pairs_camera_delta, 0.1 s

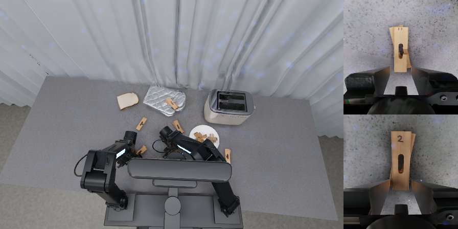R 13 212 1032, -1 40 92, -70 66 -29, 38. L -217 239 1001, -1 39 92, 65 70 -29, 41. Camera 1054, 1 -39 -92

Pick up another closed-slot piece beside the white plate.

R: position x=+1 y=+1 z=+0 grip=-23 | L: position x=+0 y=+3 z=+11 rotation rx=+0.3 ry=+0.1 rz=+0.1 grip=+1
